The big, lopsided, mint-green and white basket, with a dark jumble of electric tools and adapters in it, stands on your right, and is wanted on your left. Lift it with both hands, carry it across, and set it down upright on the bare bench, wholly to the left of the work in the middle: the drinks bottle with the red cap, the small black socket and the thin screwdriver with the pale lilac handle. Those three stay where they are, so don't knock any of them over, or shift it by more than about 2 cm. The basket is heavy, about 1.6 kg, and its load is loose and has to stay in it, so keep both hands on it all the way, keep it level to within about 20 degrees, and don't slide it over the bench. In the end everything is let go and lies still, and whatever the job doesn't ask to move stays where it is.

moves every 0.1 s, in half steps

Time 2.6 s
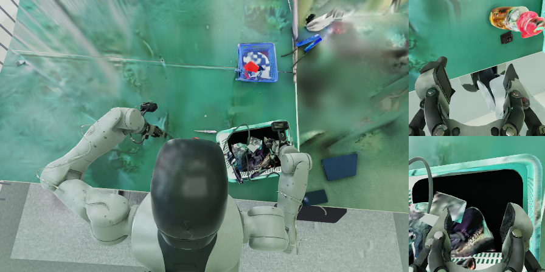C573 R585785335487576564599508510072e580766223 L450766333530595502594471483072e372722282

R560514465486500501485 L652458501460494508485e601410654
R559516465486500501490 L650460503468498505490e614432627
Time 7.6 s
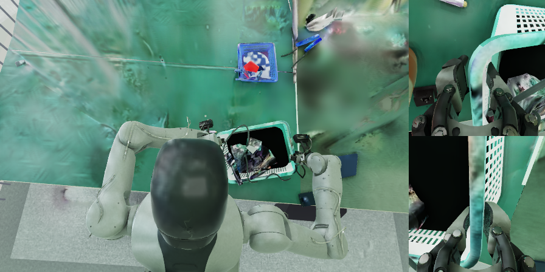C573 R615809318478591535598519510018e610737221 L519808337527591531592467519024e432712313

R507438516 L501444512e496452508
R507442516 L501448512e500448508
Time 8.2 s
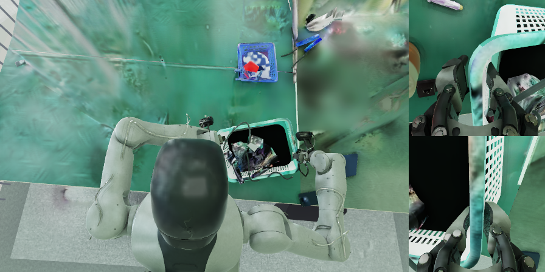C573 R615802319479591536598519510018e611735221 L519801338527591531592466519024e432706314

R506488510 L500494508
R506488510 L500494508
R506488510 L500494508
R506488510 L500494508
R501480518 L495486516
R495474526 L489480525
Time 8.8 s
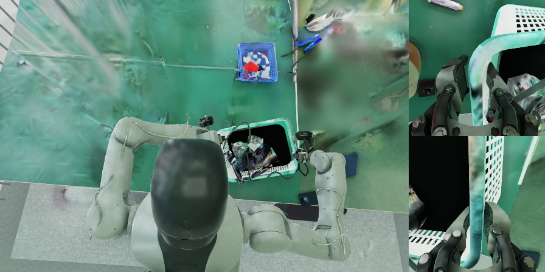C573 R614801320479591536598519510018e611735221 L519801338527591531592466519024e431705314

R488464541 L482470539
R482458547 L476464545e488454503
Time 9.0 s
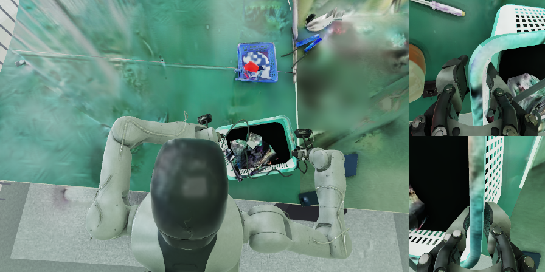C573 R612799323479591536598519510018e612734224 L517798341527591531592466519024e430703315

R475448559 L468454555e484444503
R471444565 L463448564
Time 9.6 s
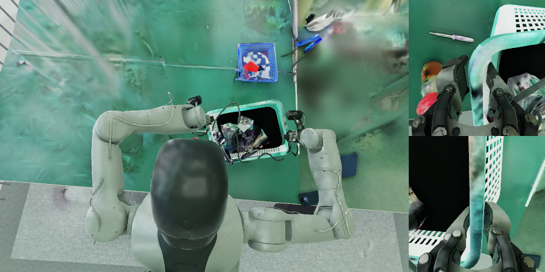C573 R599786341479592534598518511018e614730241 L504785359527592530592467518024e421689314

R437418603508500500490 L430428595504496500490
R433420603508500500490e473512601 L426430595504496500490e475450487
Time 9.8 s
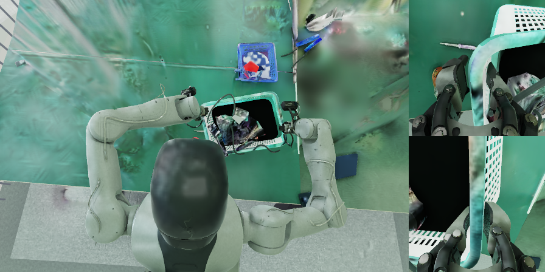C573 R593780349480592534598518511018e611734251 L497779367527592529592467519024e418685313

R424426598506500502490e471496601 L420436592506496500490e473456487
R422428594506498500490 L416438588506496500490
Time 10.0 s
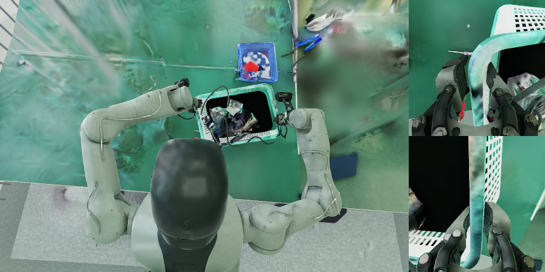C573 R585775358479592534598518511018e608734261 L489773375527591530592466519024e415681312

R412438586506498500490 L405448576504494502490
R404446580506498502490 L397454569504494502490
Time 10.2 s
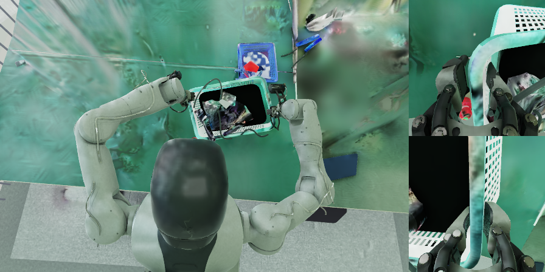C573 R576771365480592534598517512018e603734270 L480769381527592530592466521024e412679310

R391460565506496502490e461480574 L386466551504494502490
R384466553506494502490e465474566 L378474538506492500490e427500477
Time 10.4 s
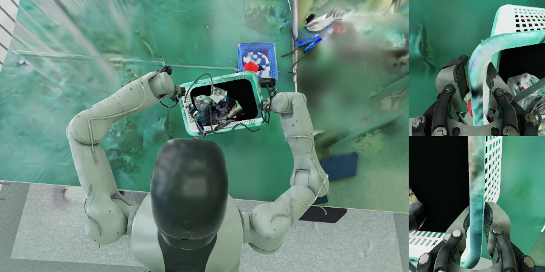C573 R565769371479591535597518513018e599733277 L469767385526591531592467522024e406678308

R385472533504492500490 L376484514504492500490e412504468
R385476521504492500490 L378488497502492500490
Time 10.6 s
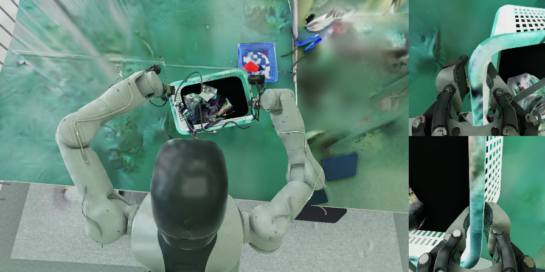C573 R554768373478591534597518516018e595732282 L457766385525591532591466524024e398678305

R384484509504492500490 L377490482502490500490
R384484503504492500490e470486535 L379490473504490502490
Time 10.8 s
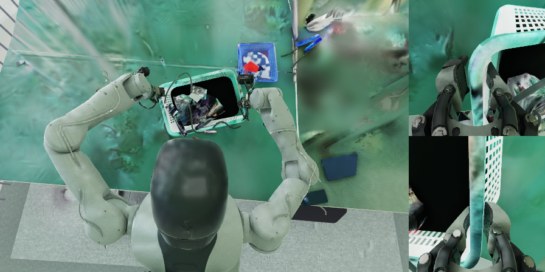C573 R542768373477591533597518519018e591732285 L445767382524591532590466527024e390678300

R388486495504492502490e473480533 L380494467504490502490
R392486493506492500490 L384494465504492500490e413518430
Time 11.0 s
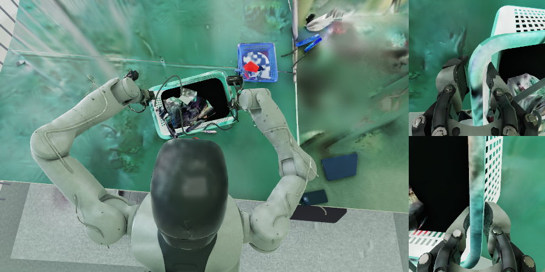C573 R531768371475591532596518521018e588731288 L434767378523591534590467529024e381678294

R390486493506492500490 L384494463504492500490e417526426
R388488493504492500490 L382498463502490500490
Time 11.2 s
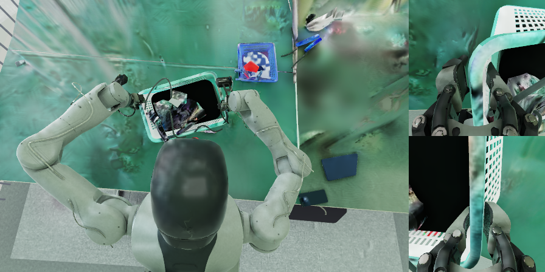C573 R519768369475591532595518524018e583731291 L422767374522591534589466532024e373680287

R390490493504492500490e456480536 L384498463502490500490
R388492493504492500490e454474536 L384500465504490500490
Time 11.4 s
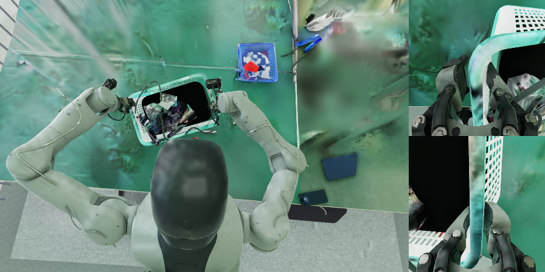C573 R508769368474591531595518527018e578730295 L411768369522591534588466535024e368682279

R391496489506492500490 L384504465504492500490
R389502487504494500490 L384506465504492502490e454544420
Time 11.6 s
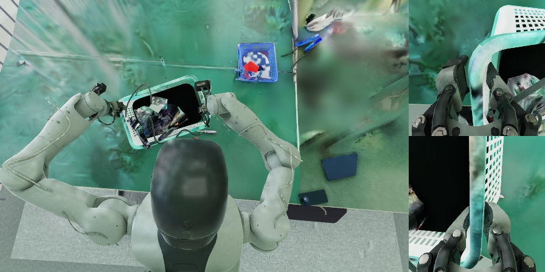C573 R497770366473591531594518529018e573730298 L400769365521591535587466536024e363685272

R391510481504496500490 L386512461504492502490e460550422
R391516477504496500490 L388520459504494500490
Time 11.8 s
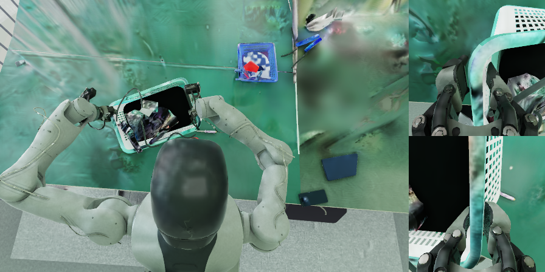C573 R486772363473591531593518531018e566730300 L389771360520591536586466538024e359690264

R394526469e439502513 L392530457502494502490
R398534465e440508509 L394538457
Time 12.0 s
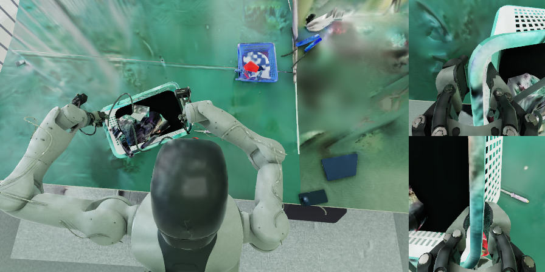C573 R476776359472591530593518531018e560732301 L379775355520591536586466539024e357693257

R408546460504498500490 L402550456
R412556458 L406558454
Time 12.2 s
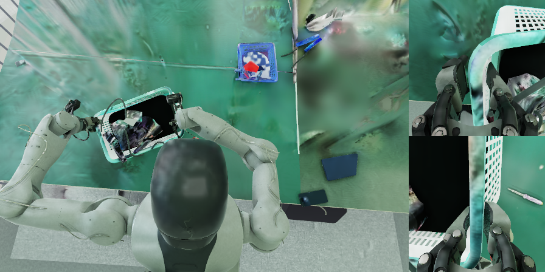C573 R467781355472591531593517532018e554734300 L370781350520591537586466539024e356696253

R424568455 L420570452
R432572457 L428574455
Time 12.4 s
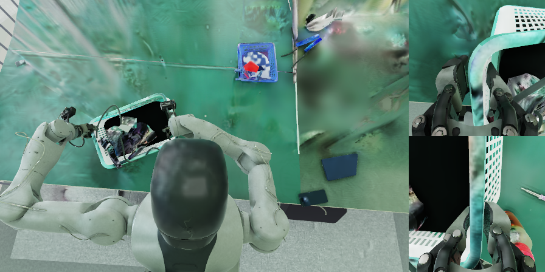C573 R460789350472591531593517533018e548738298 L362789345520591537585466539024e356698250

R448572464 L442574465
R459572470 L453572470
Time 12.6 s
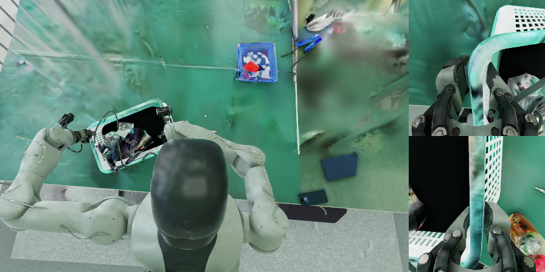C573 R455797346472591531593517533018e544743295 L358796341520591537585466539024e356698251

R471564481e468548463 L467564479
R479558487e472544463 L473558487
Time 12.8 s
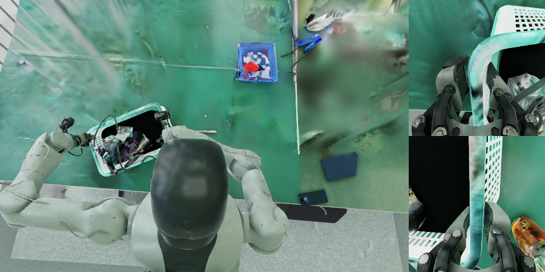C573 R452803344472591532593516533018e541747292 L355803339519591537585466540024e356697254

R488546491 L482548495
R492538496 L488540499e505508528
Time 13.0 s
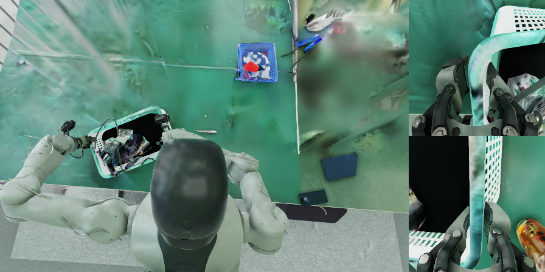C573 R452809343472591531593517533018e540750289 L354808338519591536585466540024e357697258

R494522504 L490526504e503512514
R496510506 L492516504
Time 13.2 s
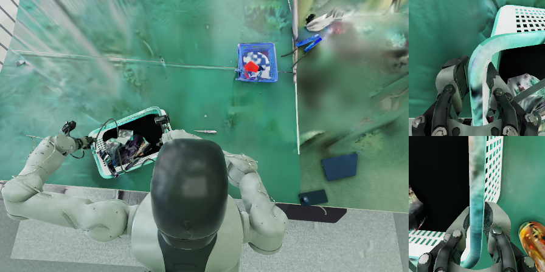C573 R451811342472591531593517533018e539751288 L354810338519591537585466540024e357698259

R500502506 L496506502
R500496508e498508492 L496500502
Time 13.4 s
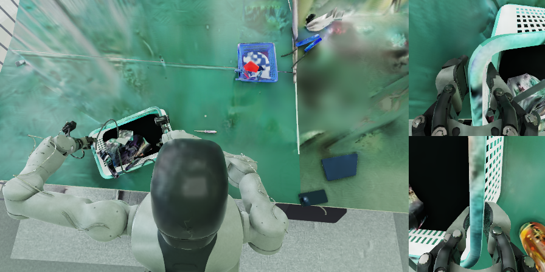C573 R451812342472591531593517533018e539751288 L354811338519591537585466540024e357699260

R500494508e498506494 L496500502
R500494508 L496500502
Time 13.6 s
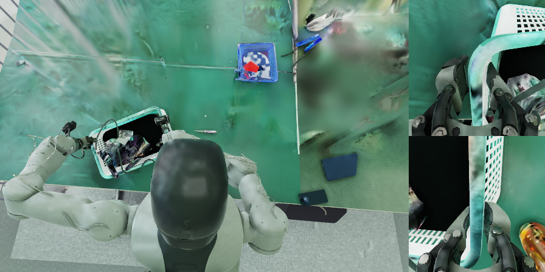C573 R451812342472591531593517533018e538752287 L354811338519591537585466540024e357699260

R500494508 L496500502
R500494508 L496500502
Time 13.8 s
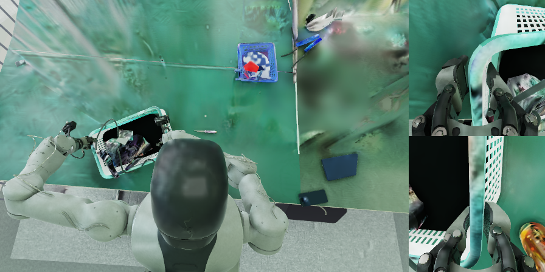C573 R451812342472591531593517533018e538752287 L354811338519591537585466540024e357699260

R500494508 L496500502
R500494506 L496500502
R500496506 L496500502
R500496506 L496500500
R500496504 L496500500
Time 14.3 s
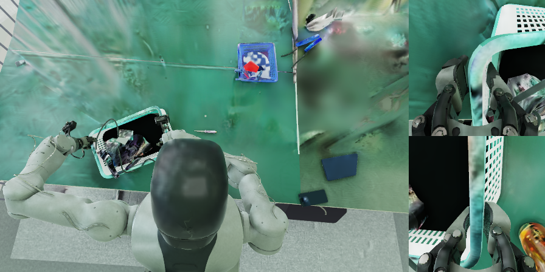C573 R451812343472591531593517533018e538752287 L354811339519591537585466539024e357699260

R500498502
R500498502
R500498502500498500530 L496500500500498500524
R500498502500498500530 L496500500500498500524
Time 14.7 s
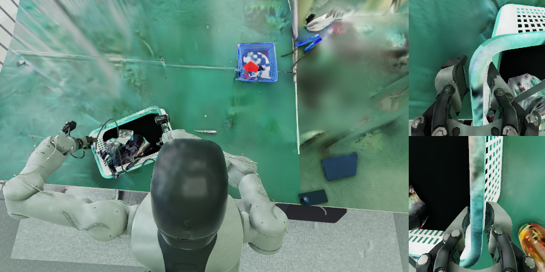C573 R451810344472590532593517533030e538752288 L353811338518591537585467540035e357699260

R500500500500500500525 L498498502500500500520
R499510488496498500507 L508496504
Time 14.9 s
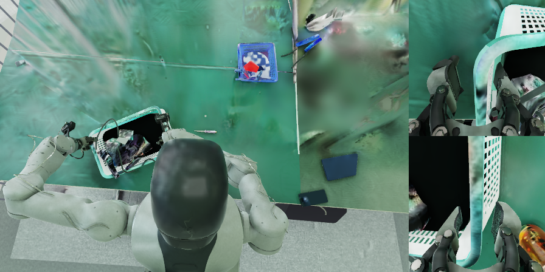C573 R451810345471590533593518533046e538751288 L352811338518591537585467540046e357699260

R500510490 L506496504
R502506494 L504498504
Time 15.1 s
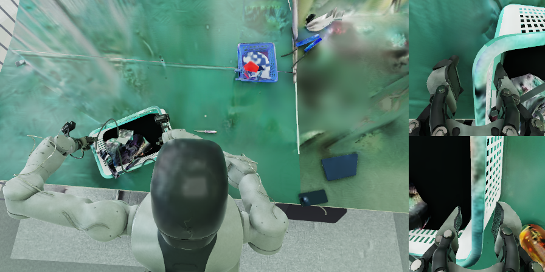C573 R451810344471590532593518533046e538752288 L353811338518591537585467540046e357699260

R502506496 L504498504
R506490492 L500486496
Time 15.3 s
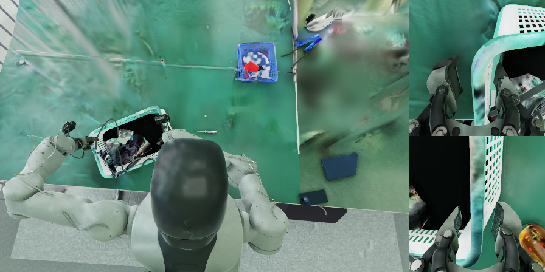C573 R451811344471590532593518533046e539752288 L353811338518591537585466540046e357699260

R510474490 L496472490
R513450487 L489450482
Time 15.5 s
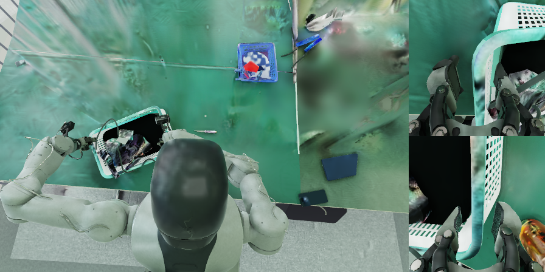C573 R452807341471591530593518533046e541751288 L352807336518591536586467540046e356698255

R519436483 L487436479
R519434483e526496507 L487432483
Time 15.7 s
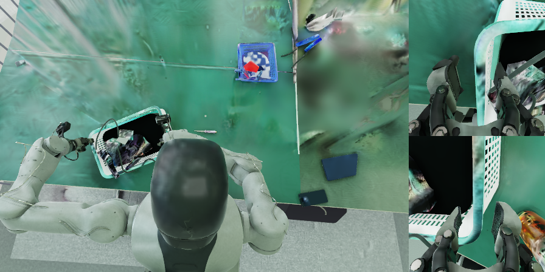C573 R454801339472591531593518533046e544750290 L351801333518592536586467540046e356699247

R519438485e522496505 L491436484
R511452485 L493450488
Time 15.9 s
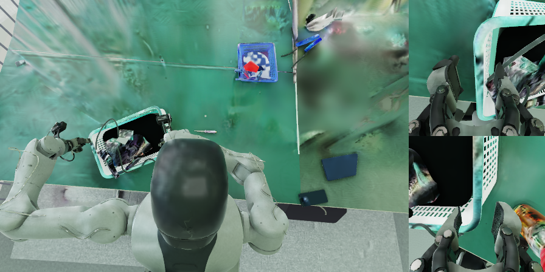C573 R456796337472591531593518533046e546750290 L350796331518591536585467540046e355700241

R510462494 L494464492
R506478500 L498482496
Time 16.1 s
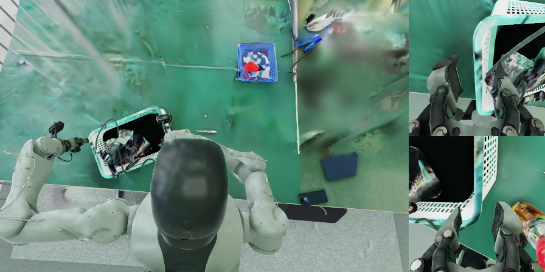C573 R457793337471591531593518533046e547749291 L349793331519591537585466540046e356701239

R502490502 L498494500
hold
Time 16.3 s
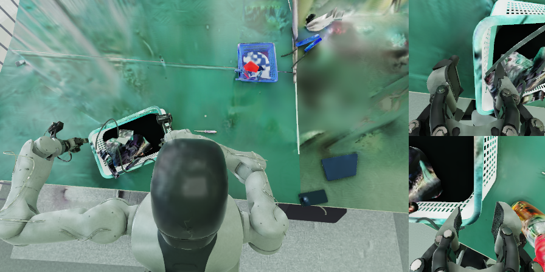C573 R457793337471591531593518533046e547749291 L349792331519591537585466540046e356701238

hold
hold
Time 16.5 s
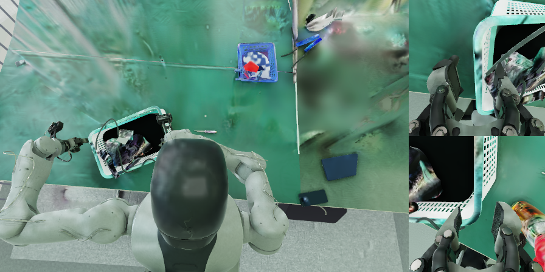C573 R457792337471591531593518533046e547749291 L349792331519591537585466540046e356701238

hold
hold
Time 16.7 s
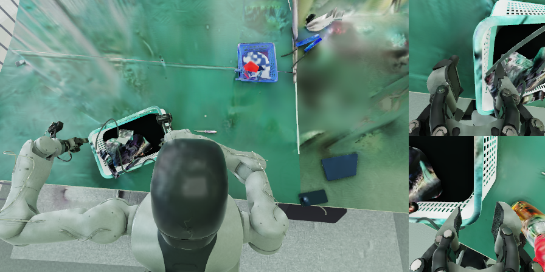C573 R457792337471591531593518533046e547749291 L349792331519591537585466540046e356701238

hold
hold
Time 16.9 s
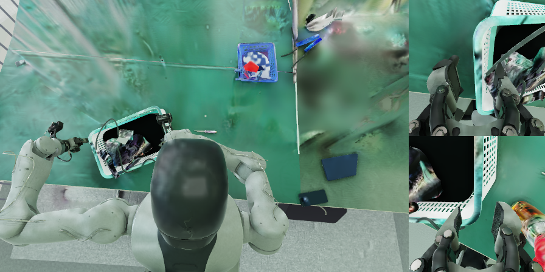C573 R457792337471591531593518533046e547749291 L349792331519591537585466540046e356701238

hold
hold
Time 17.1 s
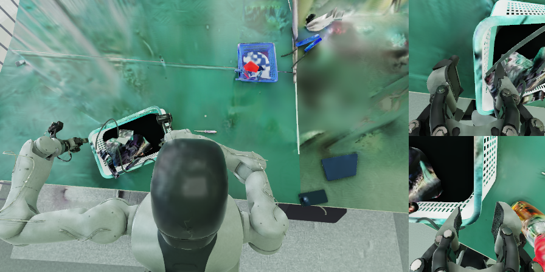C573 R457792337471591531593518533046e547749291 L349792331519591537585466540046e356701238

hold
hold
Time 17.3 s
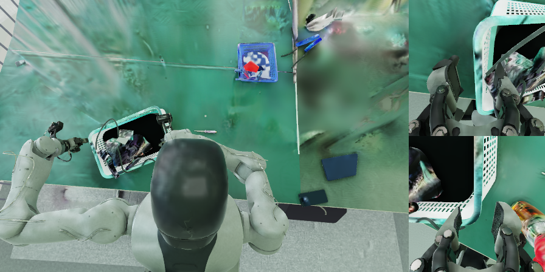C573 R457792337471591531593518533046e547749291 L349792331519591537585466540046e356701238

done
